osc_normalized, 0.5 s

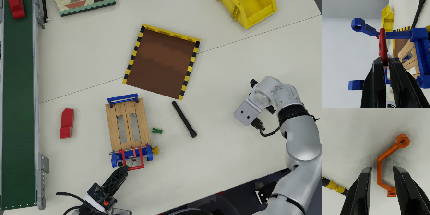R 318 -333 15, 12 -16 -98, 88 47 3, 25. L 237 69 132, 54 -84 -1, -2 0 -100, 7. Camera 78 37 947, 32 -11 -94, -33 -94 0

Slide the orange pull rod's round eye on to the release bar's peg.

[-0.002, -0.001, 0.000, 0.010, 0.007, -0.007, 1.00, 0.000, 0.000, 0.000, 0.000, 0.000, 0.000, 1.00]
